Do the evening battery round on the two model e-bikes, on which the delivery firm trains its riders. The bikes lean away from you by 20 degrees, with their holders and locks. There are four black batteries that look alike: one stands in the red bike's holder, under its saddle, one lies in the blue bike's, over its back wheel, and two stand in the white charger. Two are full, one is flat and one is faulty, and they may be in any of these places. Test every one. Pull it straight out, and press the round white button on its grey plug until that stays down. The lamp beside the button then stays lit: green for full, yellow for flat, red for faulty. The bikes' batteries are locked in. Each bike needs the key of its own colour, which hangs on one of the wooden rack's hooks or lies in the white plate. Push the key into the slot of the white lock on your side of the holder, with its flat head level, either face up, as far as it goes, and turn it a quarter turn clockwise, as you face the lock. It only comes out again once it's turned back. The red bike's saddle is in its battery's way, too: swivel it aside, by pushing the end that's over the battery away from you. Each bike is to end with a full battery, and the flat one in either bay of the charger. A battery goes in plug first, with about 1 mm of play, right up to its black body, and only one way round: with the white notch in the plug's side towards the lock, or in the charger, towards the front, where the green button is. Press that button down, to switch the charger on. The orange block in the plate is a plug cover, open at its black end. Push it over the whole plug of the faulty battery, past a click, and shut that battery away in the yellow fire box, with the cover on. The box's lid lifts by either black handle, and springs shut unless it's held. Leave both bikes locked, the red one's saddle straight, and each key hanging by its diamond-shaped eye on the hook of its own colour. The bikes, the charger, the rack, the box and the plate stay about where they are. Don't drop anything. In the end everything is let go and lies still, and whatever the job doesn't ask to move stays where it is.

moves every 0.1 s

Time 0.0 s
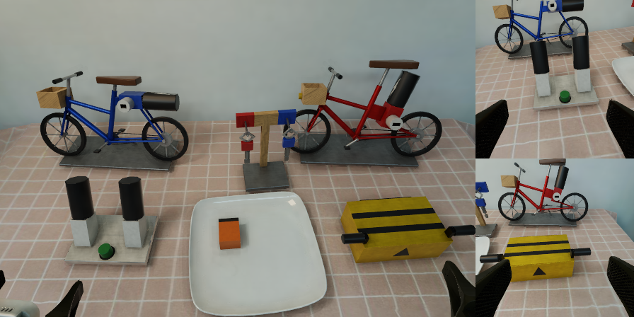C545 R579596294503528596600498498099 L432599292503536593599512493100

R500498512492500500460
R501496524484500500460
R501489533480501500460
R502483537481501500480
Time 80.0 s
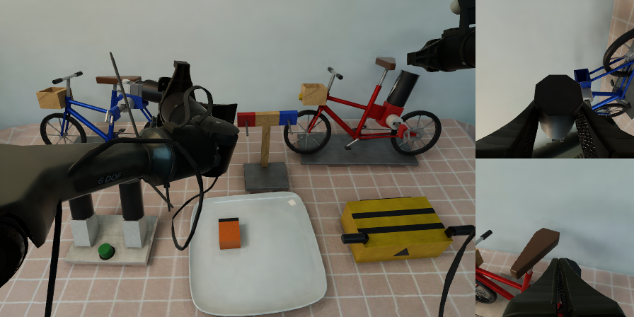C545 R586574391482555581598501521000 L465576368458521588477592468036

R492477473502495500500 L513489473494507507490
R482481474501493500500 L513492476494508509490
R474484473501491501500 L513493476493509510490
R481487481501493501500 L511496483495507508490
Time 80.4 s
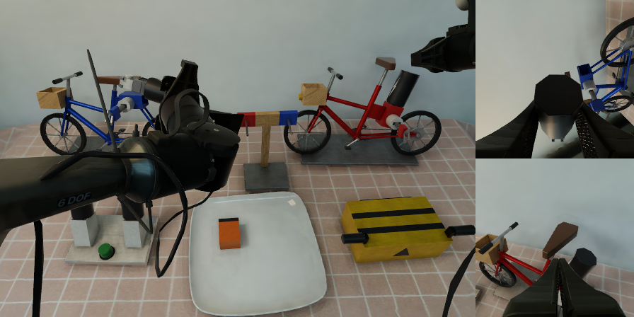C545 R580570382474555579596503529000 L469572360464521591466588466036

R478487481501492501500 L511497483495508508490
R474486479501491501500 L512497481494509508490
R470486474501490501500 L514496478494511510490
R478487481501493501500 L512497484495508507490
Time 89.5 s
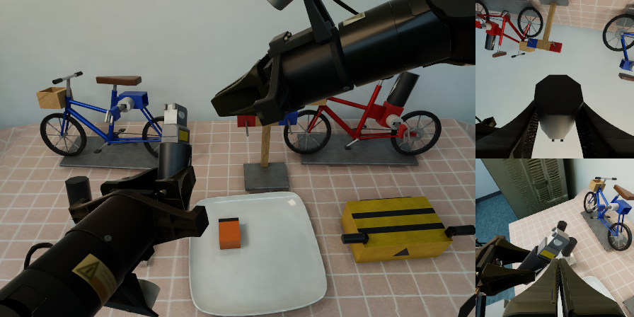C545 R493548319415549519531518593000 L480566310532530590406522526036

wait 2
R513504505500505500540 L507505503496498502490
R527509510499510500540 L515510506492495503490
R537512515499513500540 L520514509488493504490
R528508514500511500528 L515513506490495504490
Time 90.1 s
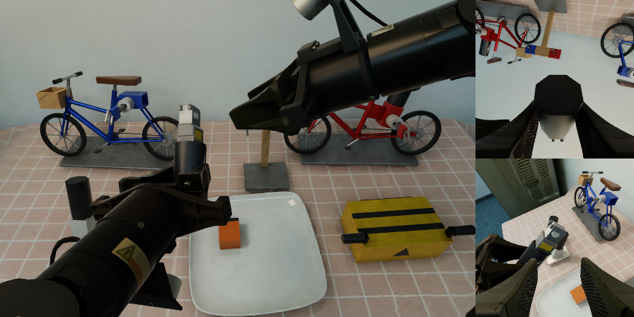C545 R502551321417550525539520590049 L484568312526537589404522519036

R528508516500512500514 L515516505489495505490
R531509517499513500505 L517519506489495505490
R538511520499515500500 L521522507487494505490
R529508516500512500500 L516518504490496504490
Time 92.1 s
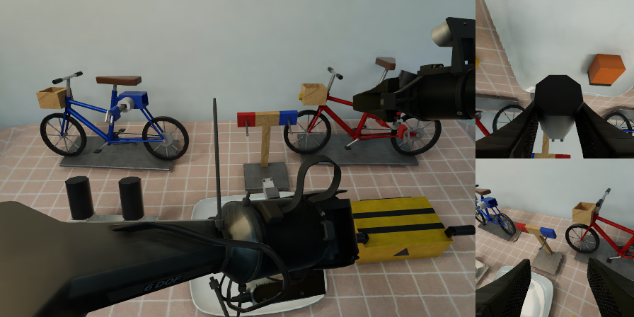C545 R550568348452554569587525542058 L514609319497584555401505487036

R528514525498513499500 L510524496492499500490
R530514527498514499500 L506522496495500500490
R535515532498516499500 L506525497496499500490
R528511526499512499500 L507520497497500499490
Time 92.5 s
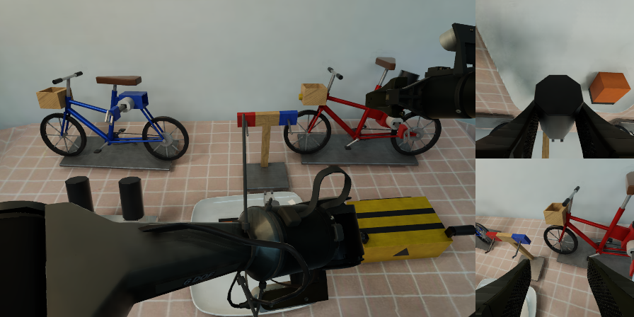C545 R559573355462556574592526528058 L515616318492586550401500486036

R528510527499512499500 L507519497497500499490
R529510529499513499500 L507518498
R534511534499515498500 L506521498498499498490
R528509527499512498500 L505517498
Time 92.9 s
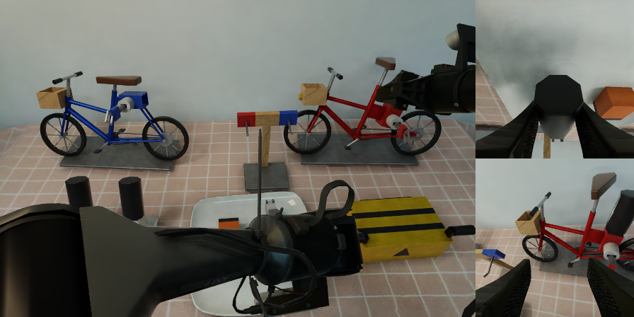C545 R567577363472558577595526515058 L516622318492587549401499485036

R528509527500512498500 L504513498
R529510530500512499500 L503510498
R532510533500513499500 L503510498
R527508527500511499500 L502509498
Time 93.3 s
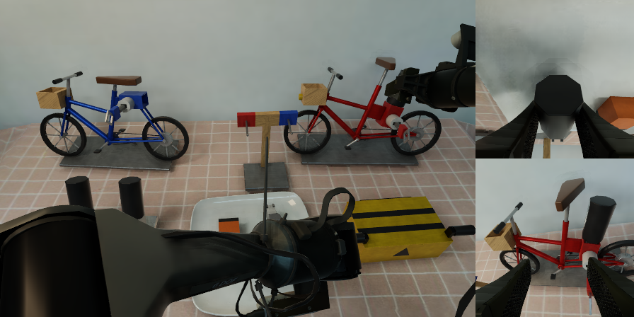C545 R575581371482559579597526503058 L517625318492587549401500484036

R524507524500510499500 L501508498
R521505521500508498500 L501507498
R520504520500508498500 L501506498
R517504518500507498500 L501506498
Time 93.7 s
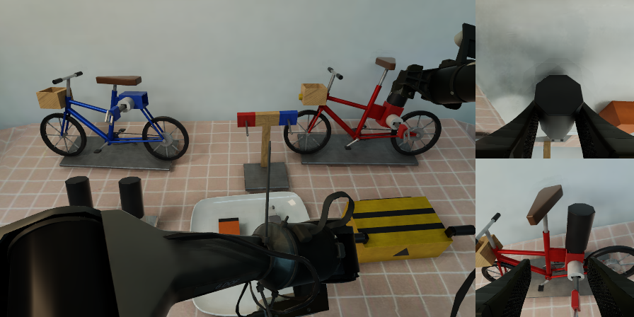C545 R581583377489561579597525495058 L517627318492587549401500484036

R515503516501506499500 L501505498
R513502514501505499500 L501505498
R512501512501504499500 L501505498
R511500512501504499500 L501504498
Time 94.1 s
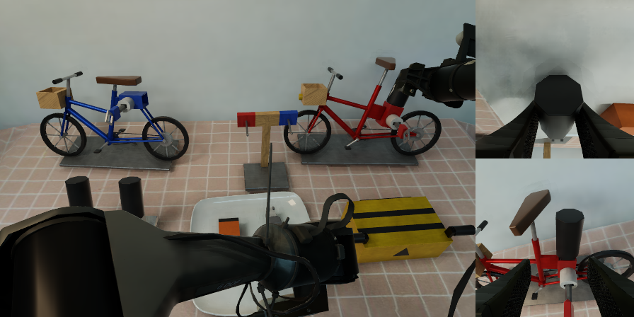C545 R584584380492561579596525490058 L517628318492587549401500484036

R510501512501503498500 L501504498
R510501511501503498500 L500504498
R508501509501503498500 L500504497
R506500507502502499500 L500503498
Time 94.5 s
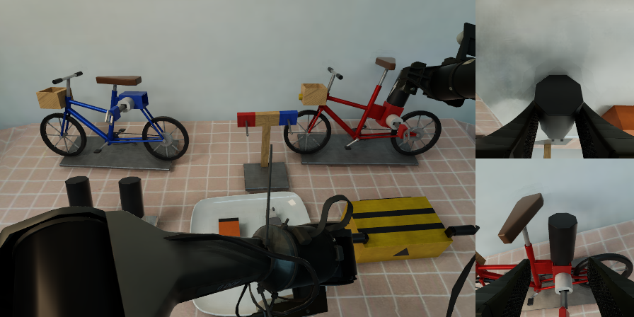C545 R586585381494562578596525488058 L517628318493587549401500484036

R504499506 L500502498
R504498506 L500502498
R503499505 L500502498
R503499505 L499502498
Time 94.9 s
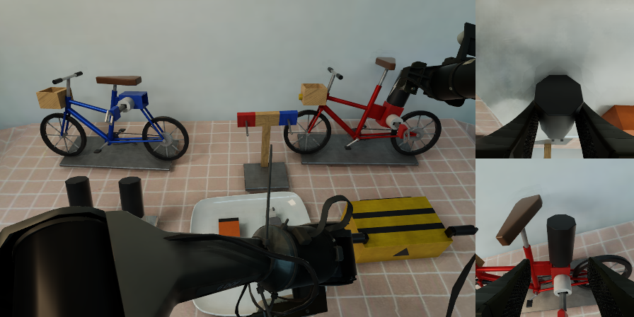C545 R586585382495561579596524487058 L517628318493587549401500485036

R503499504 L499502498
R502498503 L500502498
R501499502 L500501498
L499501498
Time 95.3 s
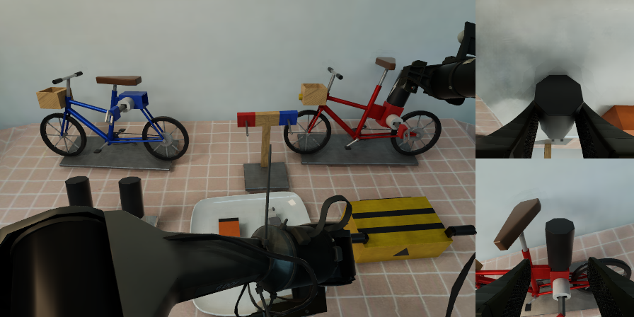C545 R587585383496560580596524487058 L517628318493587549401501485036

L499501499
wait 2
R501504505 L500501499500500501517
R502508511499500501500 L500501499500500501517
R501512516 L500501500500500500514
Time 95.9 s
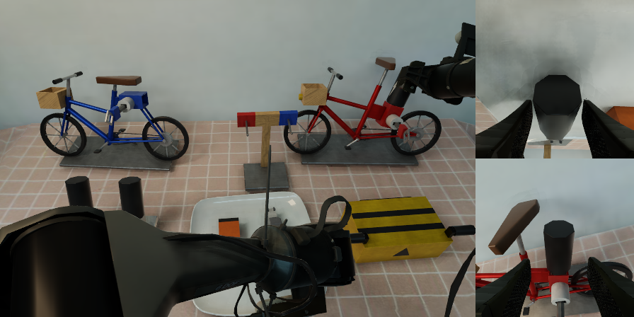C545 R587586385496560580596524487058 L516629318493587549401501485050

R500514518
R498515517 L501490501
R497514516 L501481501
R496511515500500501490 L501470501
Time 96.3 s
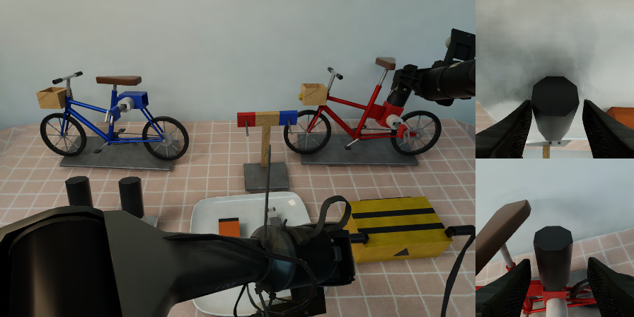C545 R589591391496561579596524487056 L516628318492587548401500484051

R496508513500500501490 L501463502501501498500
R495506510500500501494 L502463502502502497500
R495503506 L501467502502502497500
R495501503 L501472502502502497500
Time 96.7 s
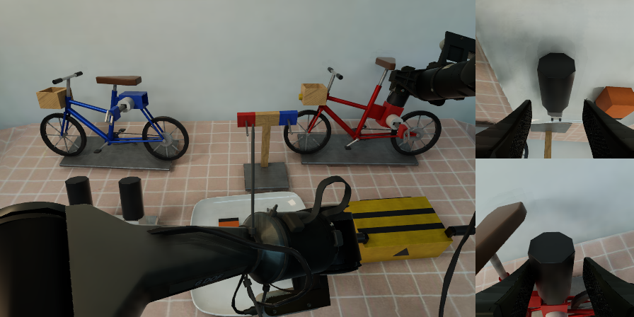C545 R588594394496561579596525486049 L517619317495587548401503486051

R496500501 L501475502502501498500
R496500500 L501478502
R496500500 L501480502501501498500
R496500500 L501480502
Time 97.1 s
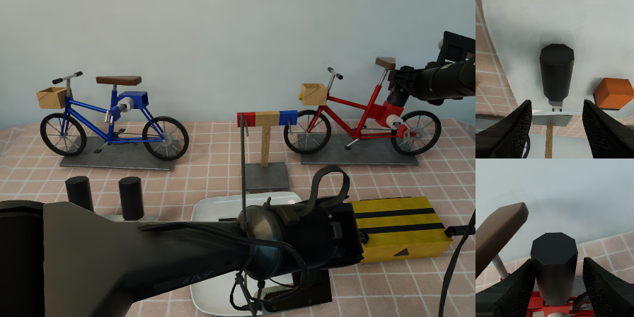C545 R588594394496561579596525486049 L517616317497587549401504487051

R497500500 L501480502
L501480502502501498500
L501483502
L501486502
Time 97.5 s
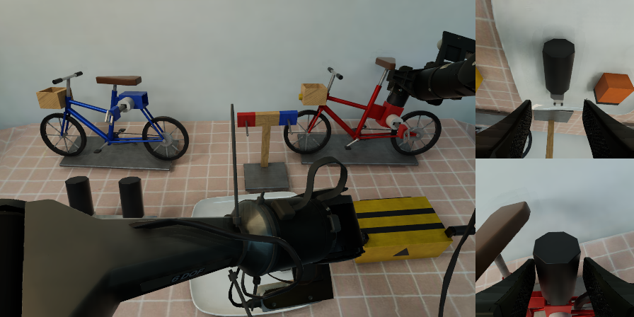C545 R587594394495561579596525486049 L517613317498587549401505487051

L500488502
L500489502
L500489503
L500491502
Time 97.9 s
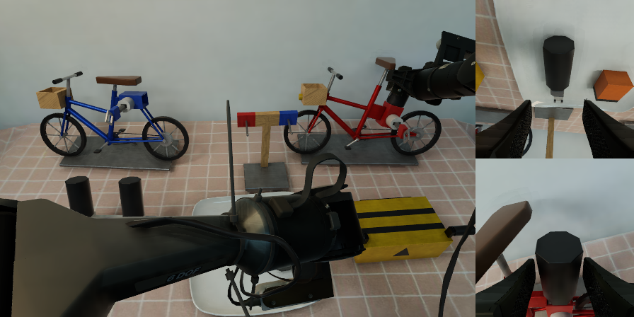C545 R587594394495561579596525487049 L517611317499587549401506487051

L501494502
L500497501
hold
hold
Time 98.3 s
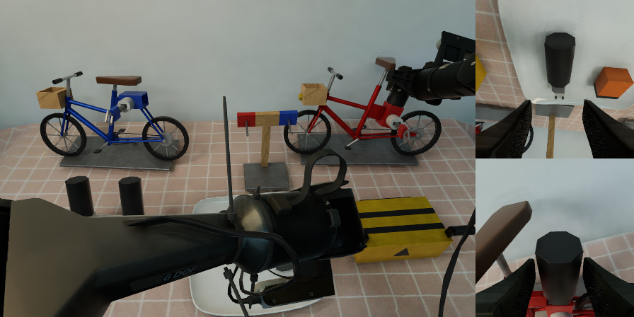C545 R587594394495561579596525487049 L517610318499587550401506487051

hold
hold
R500500500500500500460
R500500500500500500460
R500500500500500500465
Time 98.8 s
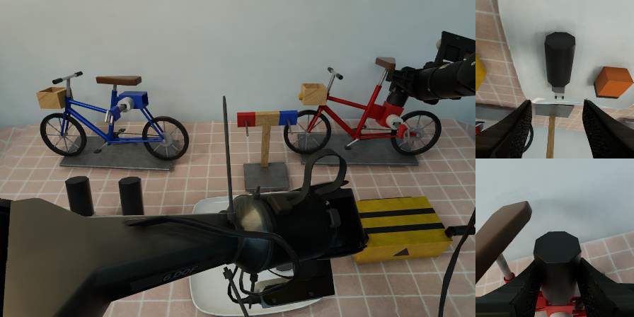C545 R587594394495561579596525487036 L517610318499587550401506487051

R500500500500500500465
R500500500500500500465
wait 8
R500499499502498500490
R500498499503497501490
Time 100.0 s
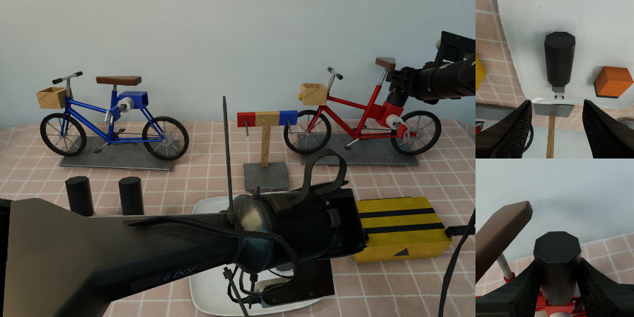C545 R587593394494561579596525488036 L517610318499587550401506487051

R501498499502499500490
R502497500501502500490
R502495500500504499490
R502494501499505498490
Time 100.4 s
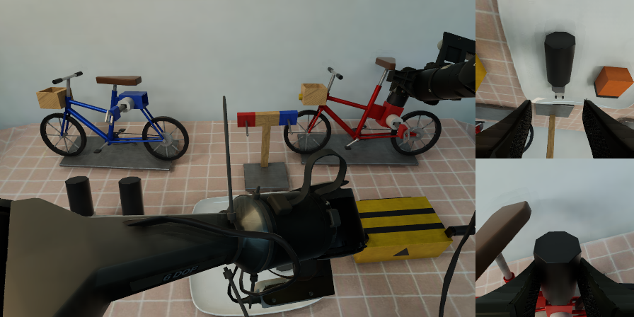C545 R587594394495561579596525486036 L517610318499587550401506487051

R502491502500502498490
R503489502501499500490
R503489502502498500490
R504489503
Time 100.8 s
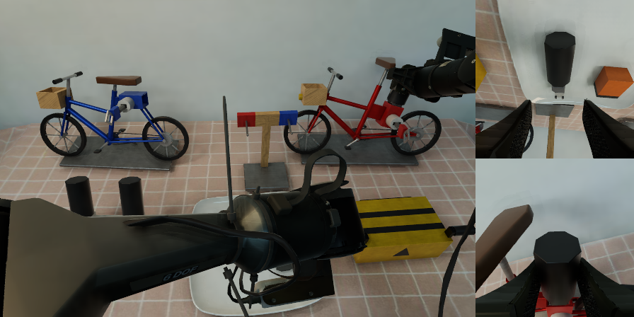C545 R587592394496561579596524487036 L517610318499587550401506487051

R505488503
R505486504
R505488503
R505488503
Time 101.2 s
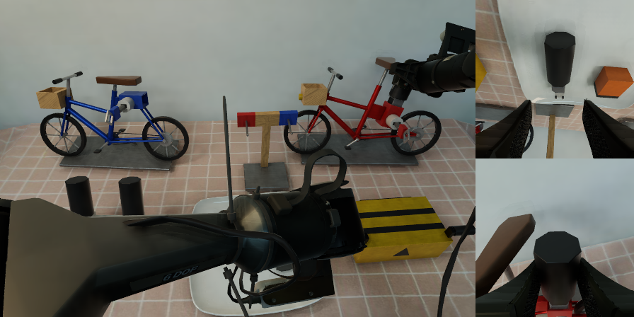C545 R588590395495561579596524487036 L517610318499587550401506487051

R505488503
R505487503
R505488503
R505488503
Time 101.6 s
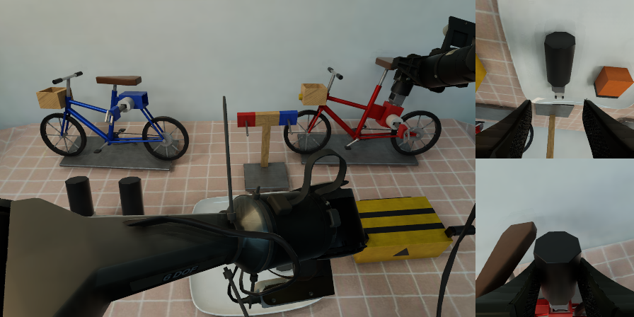C545 R588588396495561579596525487036 L517610318499587550401506487051

R505488503
R506487503
R506487503
R506487503
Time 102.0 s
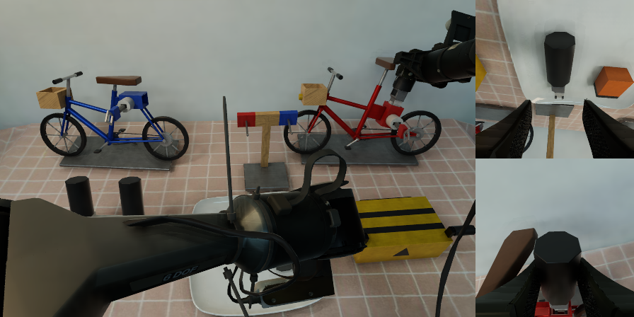C545 R589586397495561579596525487036 L517610318499587550401506487051

R506487503
R506487503
R506487503
R506487503500500500490
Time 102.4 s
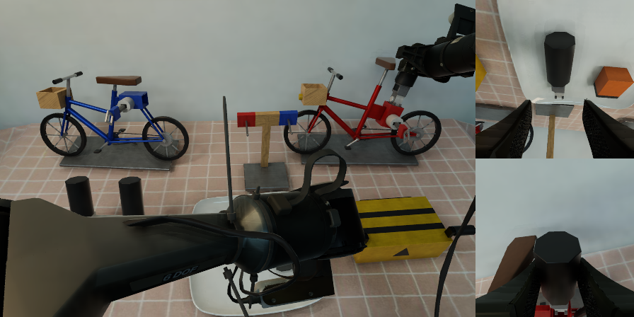C545 R590583398495561579596525487036 L517610318499587550401506487051

R506487503
R506488503
R506489502
R505492501
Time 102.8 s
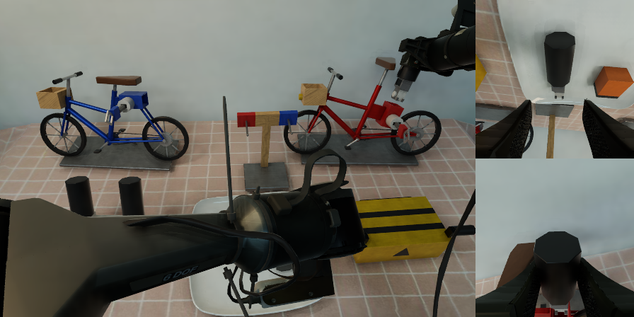C545 R590581399494561579596525488036 L517610318499587550401506487051

R504494500
R504495500
R504495500
R504495500
R503495500
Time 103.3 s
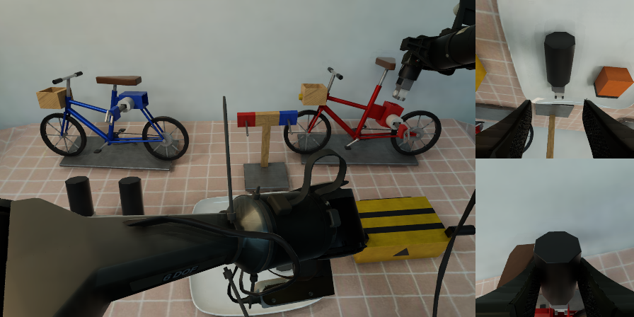C545 R591580399494561579596525487036 L517610318499587550401506487051

R502497500
R501497500
hold
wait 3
R500491488 L504494504497497494460
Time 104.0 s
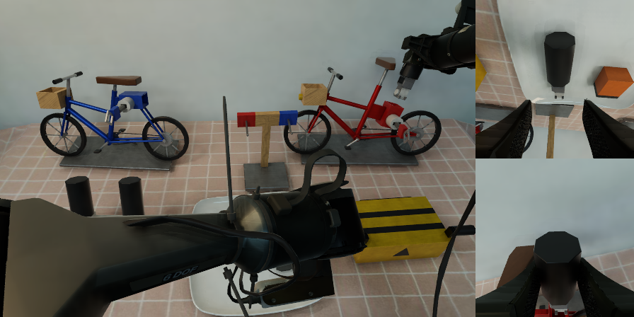C545 R591580399495561579596525487036 L517610318499587550401506487044

R501482475 L508487508494494489460
R501482474 L510486509494494488462
R493479473499498503490 L513482509494495486481
R483480473498496506490 L514480509494495485500
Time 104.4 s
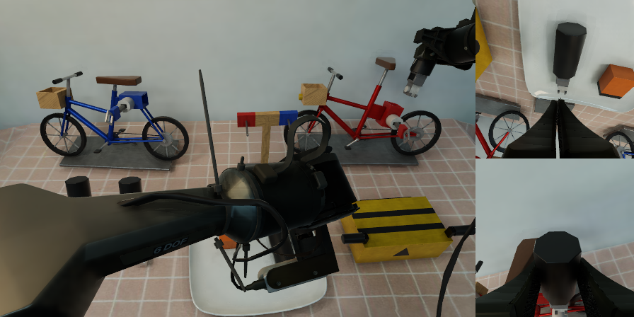C545 R591573391494561579596526487036 L518606321505589545403516479000

R479484474497496507490 L515480508495495485500
R472486474496494509490 L516477509495495484500
R467488474496493511490 L516475510495495483500
R464491475495492513490 L516475511495496483500
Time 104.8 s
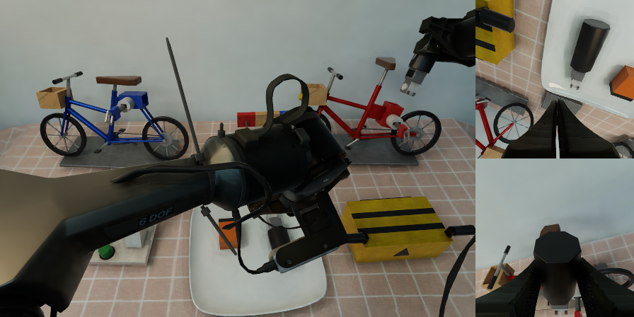C545 R585567383485562577593535490036 L521600325515590541408528472000

R461492473496491514490 L515472512496496482500
R458493472496491514490 L515470513496496482500
R460495473496491513490 L515470512497496483500
R460496472497491513490 L515466513497496482500
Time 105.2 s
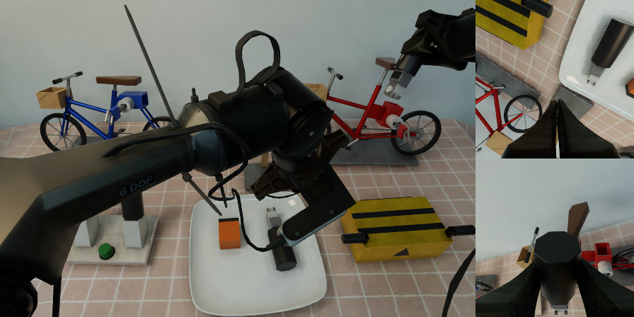C545 R574564375470562573588547496036 L524593329528588538416541465000

R459498471497491514490 L514463514498496481500
R462499473498491513490 L513464513498497482500
R462501472498491514490 L512460514499497481500
R463502471499491514490 L512459514499498481500
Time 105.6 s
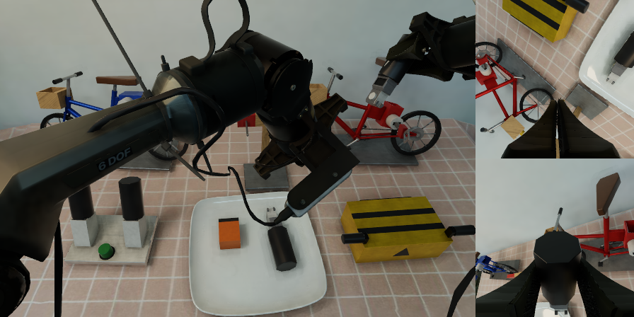C545 R564563367457558569581559501036 L527583334541583537426554461000

R465503472499492514490 L511460513500498481500
R474502481500494510490 L509471509500499486500
R478503484500494508490 L508474507500499488500
R481504486500495507490 L507476506501499490500
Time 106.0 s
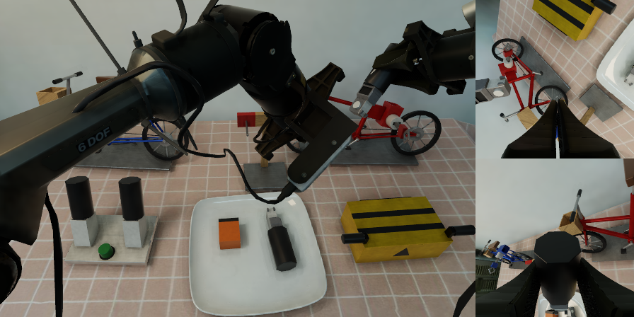C545 R557563361447553567574567505036 L528575337550578538434563459000

R482505486500495507490 L507475506501499490500
R483504487500496507490 L506477506501499490500
R485503488500496506490 L505479505501499491500
R486503489500496505490 L505481504501500492500
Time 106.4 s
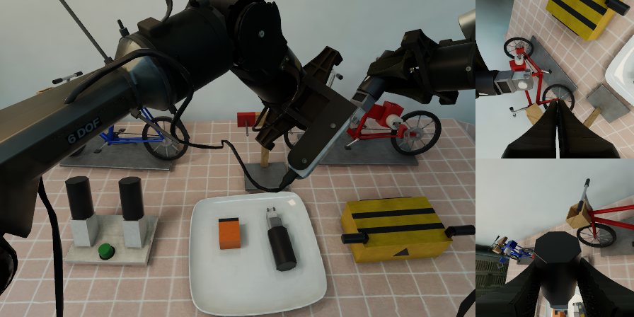C545 R554564358443549566570571507036 L528571339554575538438567458000

R487503490500496505490 L506481504501500492500
R487503490500496505490 L506481504501500492500
R486503490500496505490 L506481504501499493500
R488503491500497504490 L505483503501499494500
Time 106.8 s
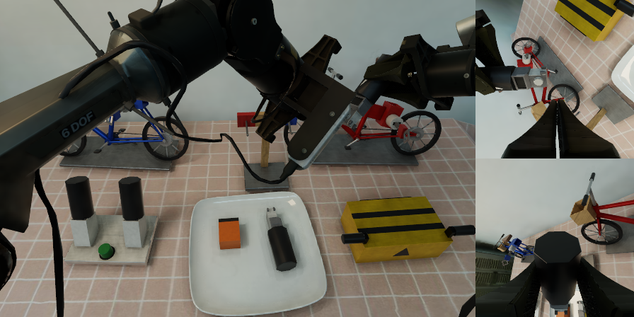C545 R552565356440547565567574508036 L529567340557572539441569458000

R490502493499497503490 L505487502501500495500
R492501495499498502490 L504492501500500496500
R493501496 L504493500500500496500
R493501496 L504493500500500496500
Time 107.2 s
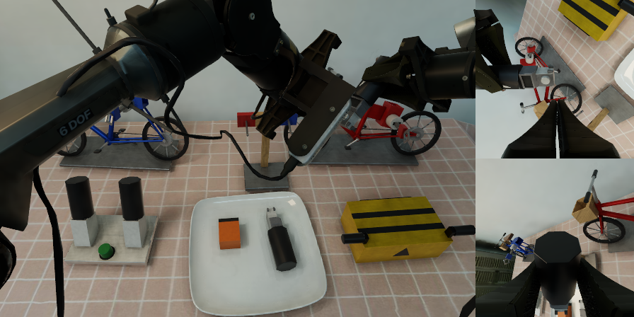C545 R551565356440546565566574509036 L529567340558571539442570458000

R493501496 L505493500500500496500
R494501496 L504494500500500497500
R497501498 L502495501
R498500499 L501496501
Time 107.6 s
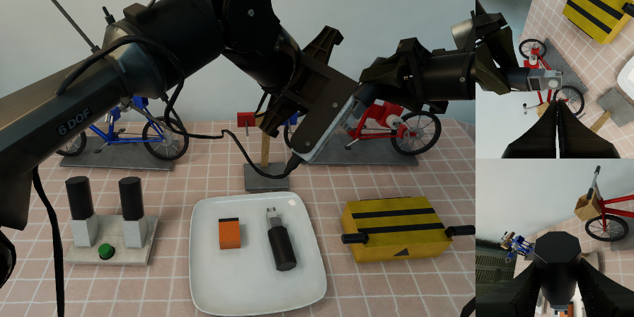C545 R550565355439546564566575509036 L530565340560570539444572458000

hold
hold
hold
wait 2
L508508505
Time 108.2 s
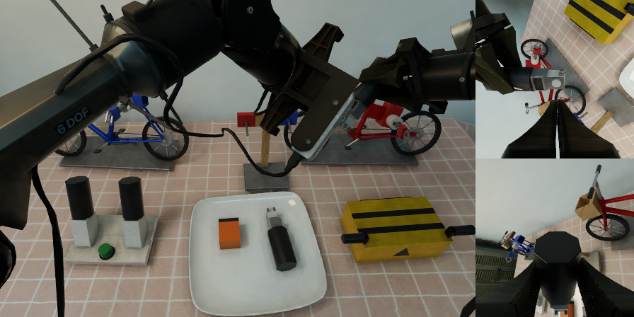C545 R550565355439546564565575509036 L530564340561569540445572458000

L516515510498500500500
L520521513
L521526513496500501500
L517523508496500501500
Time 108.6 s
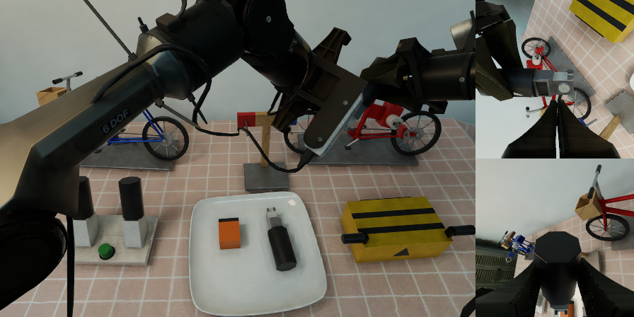C545 R550565355439546564565575509036 L535568345561569540446573458000

L514519504497500501500
L512518501497501501500
L512517500
L509514499
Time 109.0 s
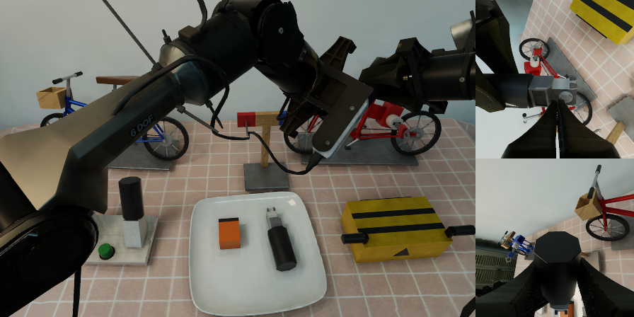C545 R550565355439546564566575509036 L537572347561569539445572457000

L506510498
L506510497
L505510497
L496500491
